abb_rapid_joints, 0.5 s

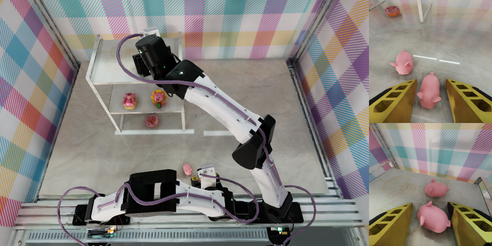R joints 52 127 140 -40 29 13, 440 112 348, 86 31 -40, 34 -94 1, 62. L joints -90 132 87 -59 -52 -108, 130 -64 18, 78 14 -60, 19 -98 1, 50. Camera -107 1 854, 50 1 -87, -1 -100 -1
T_ROB_R: MoveAbsJ [52.0,126.5,139.8,-39.8,29.0,12.6], vmax, fine, tool0;
T_ROB_R: g_MoveTo 62.3;
T_ROB_L: MoveAbsJ [-90.4,131.6,86.6,-58.9,-52.3,-108.2], vmax, fine, tool0;
T_ROB_L: g_MoveTo 49.8;

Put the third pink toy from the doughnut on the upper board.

T_ROB_R: MoveAbsJ [54.1,113.7,120.2,-22.2,31.7,8.4], vmax, fine, tool0;
T_ROB_R: g_MoveTo 63.1;
T_ROB_L: MoveAbsJ [-89.9,131.7,85.1,-57.1,-52.9,-106.4], vmax, fine, tool0;
T_ROB_L: g_MoveTo 24.9;
